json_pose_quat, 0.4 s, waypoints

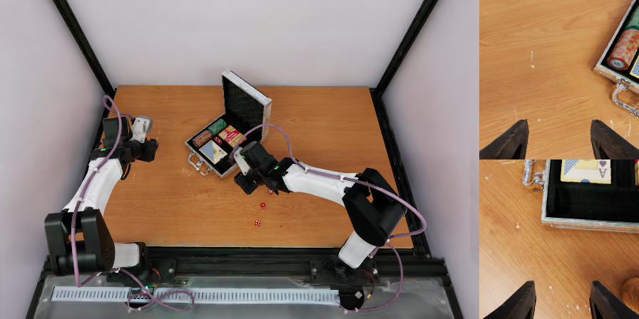R 281 3 86, 39 44 -81, 74 -67 -1, 39. L 367 306 153, 68 -15 -72, -23 -97 -2, 46. Camera -178 1 952, 52 1 -85, 0 -100 -1
{"right": {"position": [0.281, 0.003, 0.086], "rotation": [0.129, -0.870, -0.386, -0.280], "gripper": 0.039}, "left": {"position": [0.367, 0.306, 0.153], "rotation": [0.035, 0.921, -0.110, 0.372], "gripper": 0.046}}

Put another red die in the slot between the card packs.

{"right": {"position": [0.266, -0.094, 0.056], "rotation": [0.136, -0.864, -0.376, -0.307]}, "left": {"rotation": [0.035, 0.921, -0.111, 0.372]}}
